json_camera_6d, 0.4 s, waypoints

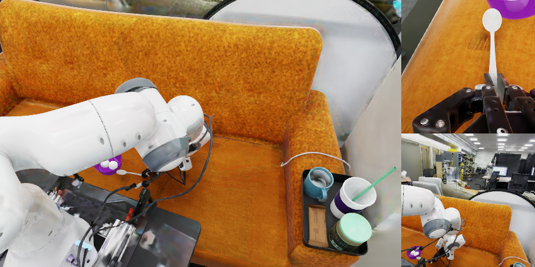R -234 171 1185, -76 56 33, -4 -55 84, 12. Camera 1065, 0 -61 -79
{"arm": {"position": [-0.234, 0.171, 1.185], "rotation": [-0.649, -0.623, -0.436, -0.039, -0.545, 0.837], "gripper": 0.012}}

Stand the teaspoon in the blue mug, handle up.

{"arm": {"position": [-0.139, 0.080, 1.179], "rotation": [-0.644, -0.621, -0.447, 0.042, -0.611, 0.790], "gripper": 0.000}}
